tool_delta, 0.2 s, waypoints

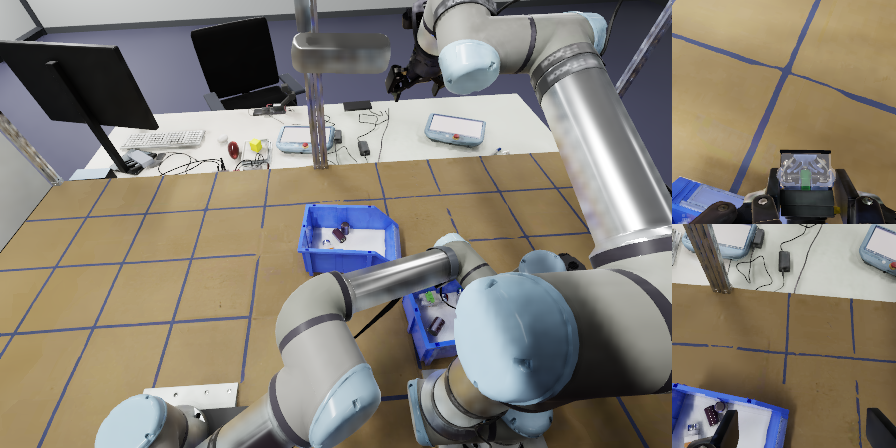R 172 369 714, -3 87 50, 99 -5 15, 87. L 525 785 394, 49 84 21, 42 -2 -91, 39. Camera 915, -3 75 66, 100 3 0

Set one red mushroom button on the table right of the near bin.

R500500500500500500501 L528541533490504517461
